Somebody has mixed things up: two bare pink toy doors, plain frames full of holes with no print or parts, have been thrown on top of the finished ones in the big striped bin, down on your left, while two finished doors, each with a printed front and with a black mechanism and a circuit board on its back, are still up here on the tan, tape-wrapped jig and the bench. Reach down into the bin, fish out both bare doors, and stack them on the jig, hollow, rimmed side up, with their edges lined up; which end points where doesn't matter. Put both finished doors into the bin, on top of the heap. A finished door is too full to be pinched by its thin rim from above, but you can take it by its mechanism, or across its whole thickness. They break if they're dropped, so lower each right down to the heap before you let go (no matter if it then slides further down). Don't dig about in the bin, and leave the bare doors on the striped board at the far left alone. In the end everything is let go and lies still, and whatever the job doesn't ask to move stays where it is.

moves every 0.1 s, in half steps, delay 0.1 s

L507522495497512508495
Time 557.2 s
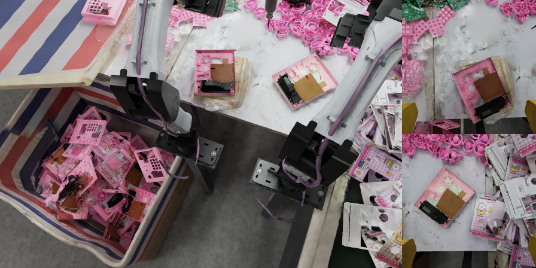C568 R580648356516589543592502462094 L488647394519588543592499461094

L513544490492524516495
L519574479487542527492
L522586474485554532495
L517592469487562536491
L515590468489566537493
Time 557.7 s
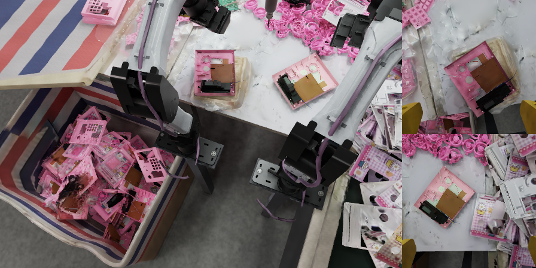C568 R580648356516589543592502462094 L492662389515595528580505440083

L511588463489568535490
L507584460489568535494
L502578458490568532492
L499576455489568531495
L492568456490564528492
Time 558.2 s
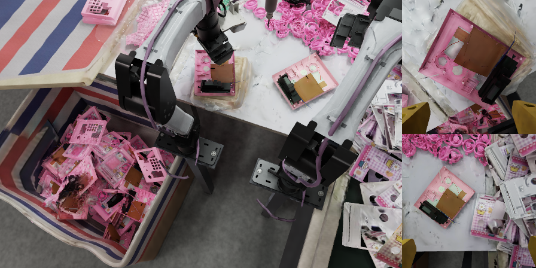C568 R580648356516589543592502462094 L494681380502599512546510412070

L489558457489560526494
L488548462491554521494
L487542464491548519500
L487534469492540516500
L487526473493536514500
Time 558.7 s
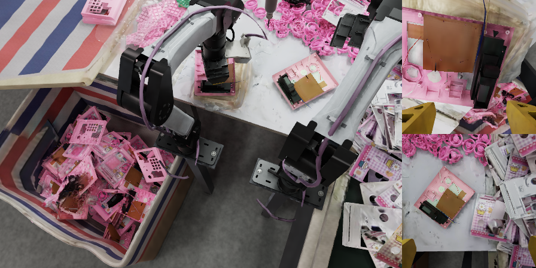C568 R580648356516589543592502462094 L493692373491599506514507401062

L488520477494528511500
L487516479495522509500
L491508484496516506500
L493502488498510505500
L494498490497506503500
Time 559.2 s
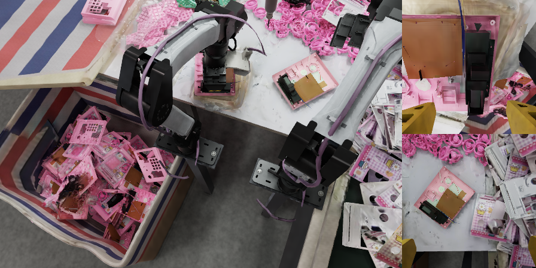C568 R580648356516589543592502462094 L493695371487599505502505400062

L493498488497504503500
L491498489
L493498488
L493498488
L493498488
L493498488
L493498488
L493498488
L493500488
L494500490
L495502493
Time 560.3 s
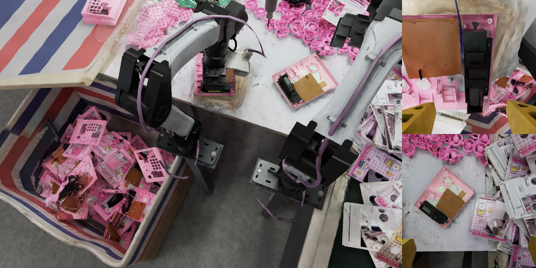C568 R580648356516589543592502462094 L492695371487599505500505400062

L496500495
L497502497
L497502497
L497502497
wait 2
L493522499498502501500
L488544498498506501500
L490558502
L494556511
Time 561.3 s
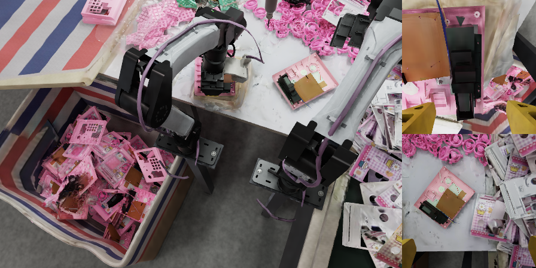C568 R580648356516589543592502462094 L490701367484599501497500400062

L502542521507502495500
L506532524508500494500
L507520523507500495500
L507512517505500496500
L506508515
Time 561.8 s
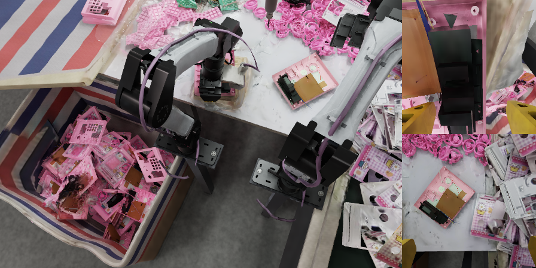C568 R580648356516589543592502462094 L489707369485599503496503400062

L505506511
L504506509
L503506507
L503506507
L503506507
L502506506
L502506506
L502506506
L503504507
L503504507
L502504506
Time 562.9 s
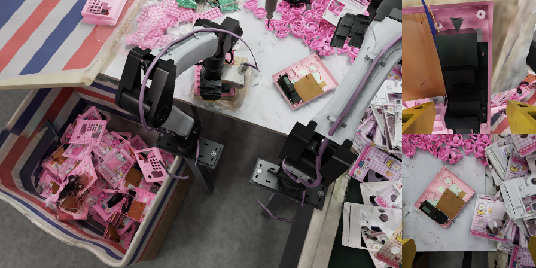C568 R580648356516589543592502462094 L489707369486599504496503400062

L502504506
L502504506
L502504506
L502504506
L500504504
L502502504
L502502504
hold
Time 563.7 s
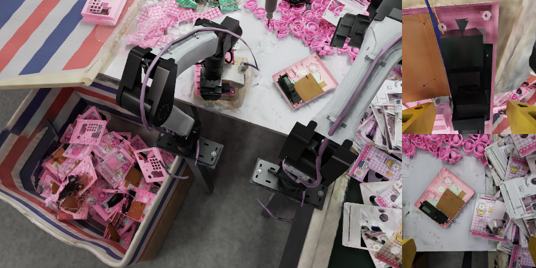C568 R580648356516589543592502462094 L489707370486599504496503400062

hold
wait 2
L502502504500500500460
L502500504500500500460
L501500502500500500460
L500498500500500500475
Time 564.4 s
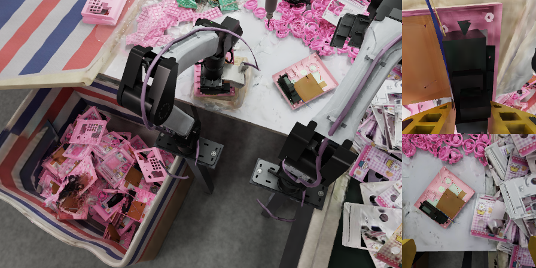C568 R580648356516589543592502462094 L489708370486599504496503400026

L500498500500500500475
L500498500500500500476
L498470494
L495442489
L493418483
L493400483
L493414483
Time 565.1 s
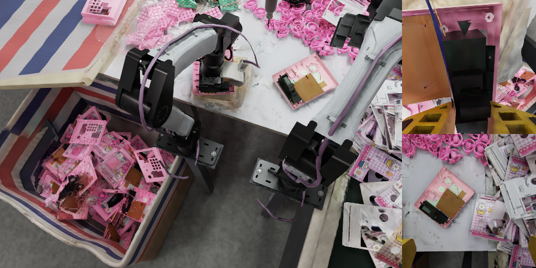C568 R580648356516589543592502462094 L489700369486599504496504400026

L492432480
L492458480
L494472485
L499478492
L502478499
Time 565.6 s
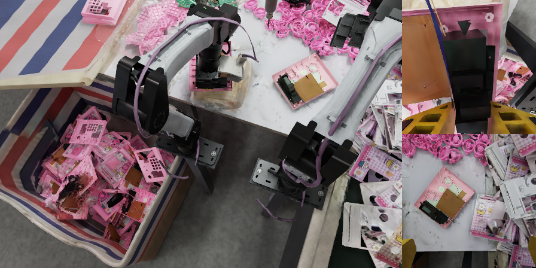C568 R580648356516589543592502462094 L487694367484599502496501400025

L503478501506498498490
L503478503507498495490
L505478502507498495490
L505478502507498495490
L505478502507500497490
L505480502507498497490
L505480502507498495490
L505480502507498495490
L505480502507498495490
L503480503506498498490
L503480503506498498490
L503480503507498495490
L505480502505498496490
L505480502505498496490
L505480502507500497490
L505480502507498497490
L505480502505498496490
L505480502505498496490
L505480502505498496490
L505480502507498497490
L505480502507498497490
L477466507510488494490
L450452514513480490490
L409444510513468490490
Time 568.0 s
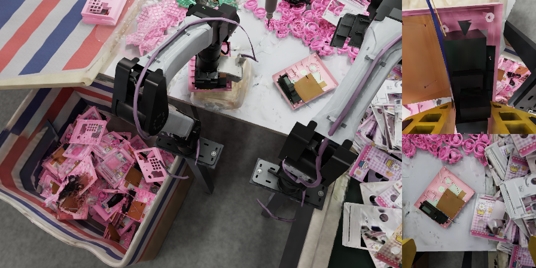C568 R580648356516589543592502462094 L484692367486599502502503400025

L385444504510464492490
L374460487504464494490
L373474477498468494490
L380490466496470491490
L383500462497470488490
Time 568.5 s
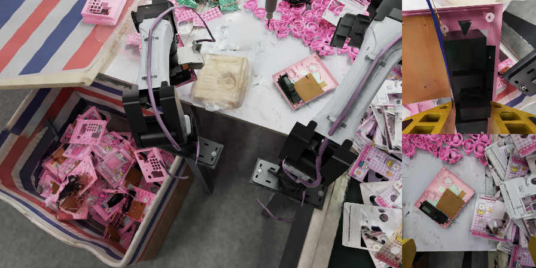C568 R580648356516589543592502462094 L456688365488599498539503408025

L387512458498470486490
L388522460500472485490
L391530461505472485490
L391536461508472488490
L394540458511472491490
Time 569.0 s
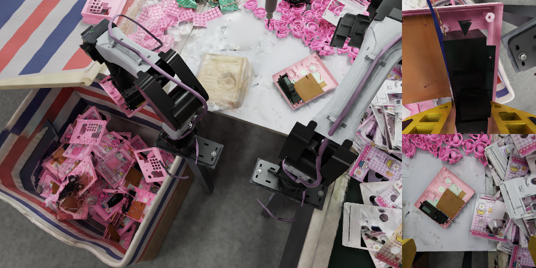C568 R580648356516589543592502462094 L431694351501599489568491427025

L392544454515470494490
L393548451516468498490
L392550449516468502490
L393554447517468504490
L396560443516468506490
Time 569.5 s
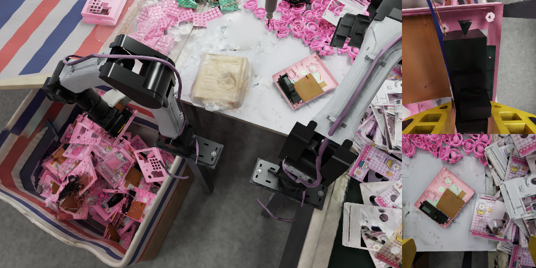C568 R580648356516589543592502462094 L413708336513599493585486449025

L401566439515466509490
L407572437513466510490
L411578437514466512490
L413584436512466512490
L420590438510464513490
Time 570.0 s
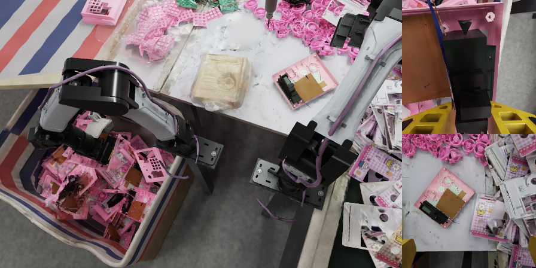C568 R580648356516589543592502462094 L400727319515599501595486473025

L423594439508464514490
L431600442508462514490
L434604445506460515490
L440612449506458515490
L444616454506458515490
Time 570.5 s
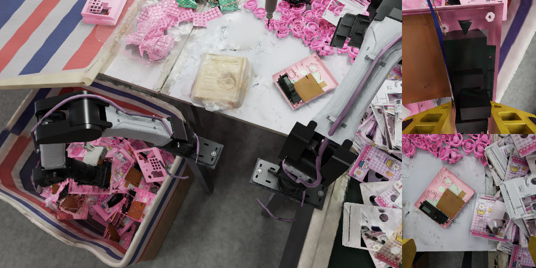C568 R580648356516589543592502462094 L392750305513599506599487496025

L449620461504462516490
L452624468504464514490
L456620477504470514490
L458618483504474514490
L468610490504480514490
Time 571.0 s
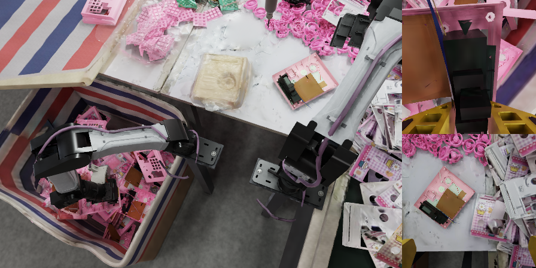C568 R580648356516589543592502462094 L390778298510599508598489515025

L472606494504482514490
L476594499505488511490
L477586503505490511490
L476570504504494509490
L478558505506494508490
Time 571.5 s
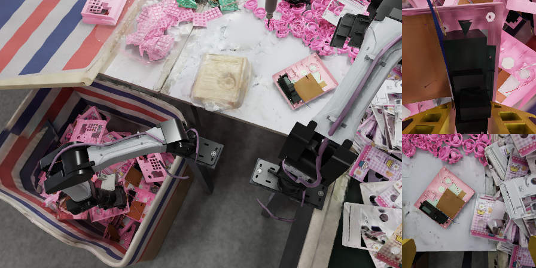C568 R580648356516589543592502462094 L389799297507599508597491521025

L478542505505496507490
L481532506505496507490
L483516507507496506490
L486506508506496504490
L488502507506496504490
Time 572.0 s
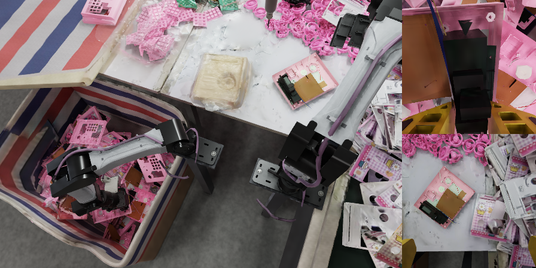C568 R580648356516589543592502462094 L388805296506600507597493521025

L489502509506496504490
L491502510506496504490
L491502510507496501490
L493502509507496501490
L494502511507496501490
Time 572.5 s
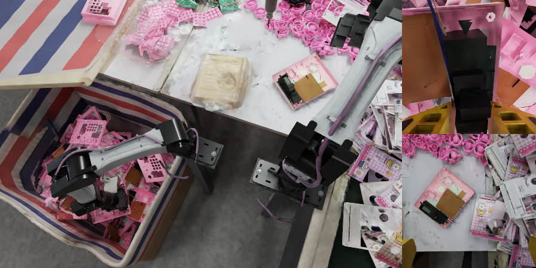C568 R580648356516589543592502462094 L387805296505600507598494521025

L494502511507496501490
L496502510507496501490
L496502510507496501490
L496502510507496501490
L496502510507496501490
L496502510507496501490
L496500510507496501490
L497500508
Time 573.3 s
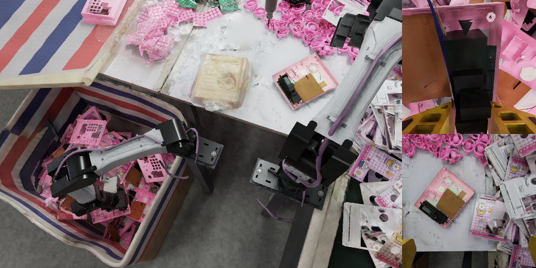C568 R580648356516589543592502462094 L387805297504600509597494522025

L498500505
hold
L502506504
L503510503
L503512503
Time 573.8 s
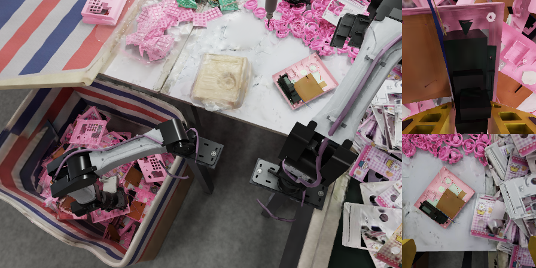C568 R580648356516589543592502462094 L386805297503599510597494523025

L500500500
L500500500
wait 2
L500506500
L501512502
L501514502
L503520501
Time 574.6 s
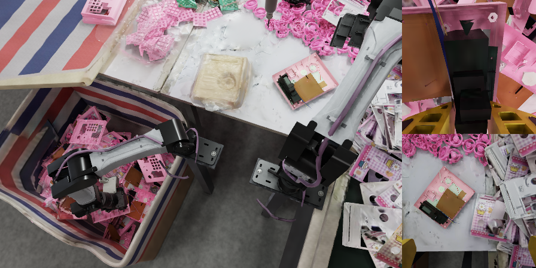C568 R580648356516589543592502462094 L386806297504599511597494523025

L503524501
L505524502
L506526504
L500500500500500500490
L500500500500500500490
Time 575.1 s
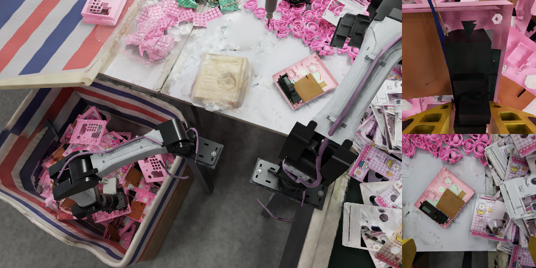C568 R580648356516589543592502462094 L386807297504599513597493525025

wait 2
L495500498
L491500493498504501490
L490500491
L489500489500508500490
L494500490499510498490
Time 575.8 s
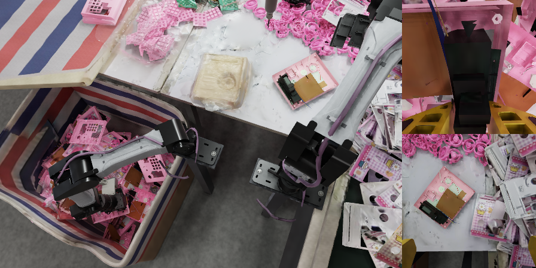C568 R580648356516589543592502462094 L384807296502599513597495524025

L498498490501508497490
L500498489500508496490
L501498487500508496490
L502498488500508496490
L502498488500510496490
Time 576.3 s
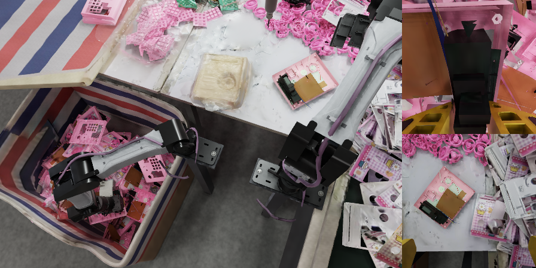C568 R580648356516589543592502462094 L381807294502599513598495522025

L502498488500510496490
L502498488500510496490
L501498487500510496490
L501498487500510496490
L504498488500508496490
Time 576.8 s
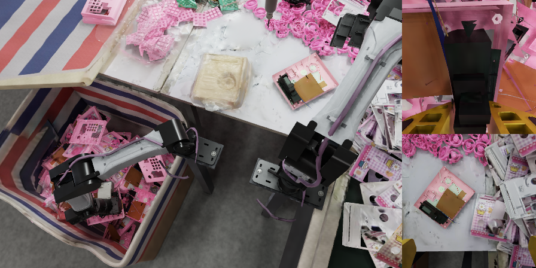C568 R580648356516589543592502462094 L380807292502599513598495518025

L508504492500506496490
L511510495500506496490
L510512498498506496490
L510514498498506496490
L507514497
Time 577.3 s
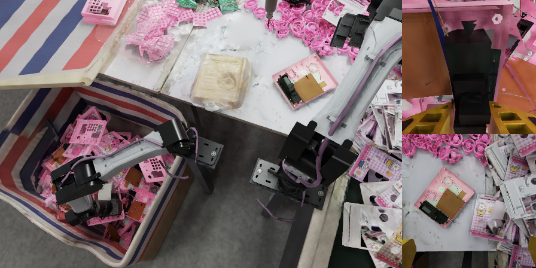C568 R580648356516589543592502462094 L380809292503599513598494517025

L502512495
L505514496
L507516497500506500490
L508516499
L509518501
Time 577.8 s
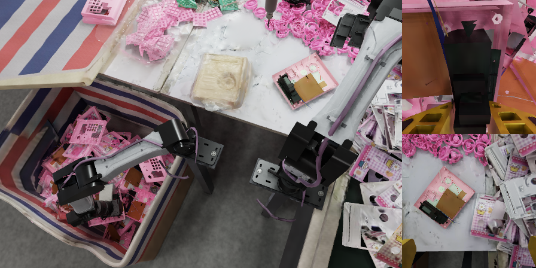C568 R580648356516589543592502462094 L380812291502599513598495517025

L508518503
L509518505
L500500500500500500490
L500500500
hold
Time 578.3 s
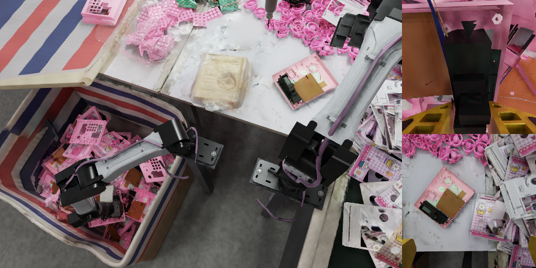C568 R580648356516589543592502462094 L379813290502599512599496517025

hold
L503506501
L503512501
L503514501
L508518503
L511522506
L500500500500500500490
hold
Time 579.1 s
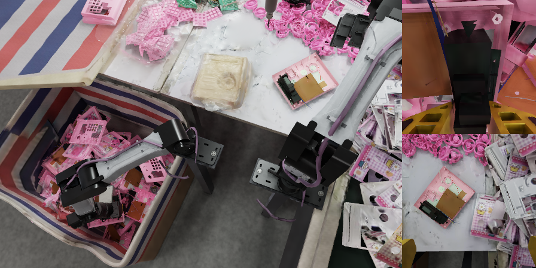C568 R580648356516589543592502462094 L378814289502599512599496516025

hold
hold
L501502502500500500536
L501502502500500500536
L501502502500500500530
hold
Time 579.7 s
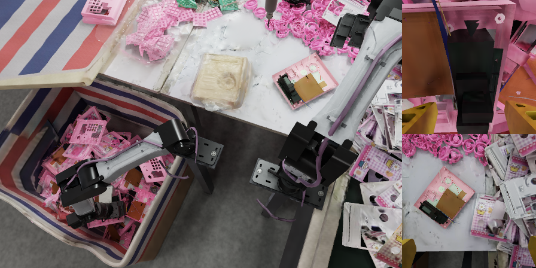C568 R580648356516589543592502462094 L378814289501599512599497516060

L503502503
L505502502
L505502502
L504470498
L504440494
L498400510502502499500
L475366517503502503500
L449364549503506507500
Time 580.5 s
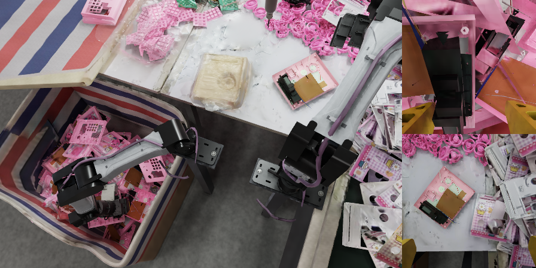C568 R580648356516589543592502462094 L383806292505599514598493517060

L439380584505508507500
L447414622507512506494
L461438640507514501494
L463460636503512503493
L453468628499512509500
